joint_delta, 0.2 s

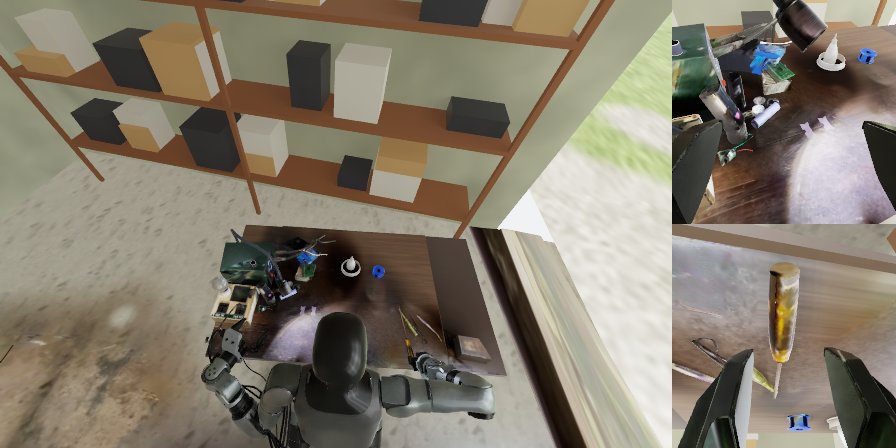R joints -8 -98 55 -21 -96 1 9, 165 -272 55, 41 11 -91, -23 97 2, 38. L joints 11 18 78 -41 -23 50 -83, 154 284 225, 90 -34 -26, -35 -94 3, 82. Camera -108 23 1121, 62 4 -78, 10 -99 3

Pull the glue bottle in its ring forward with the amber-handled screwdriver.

R492550502535472483513499
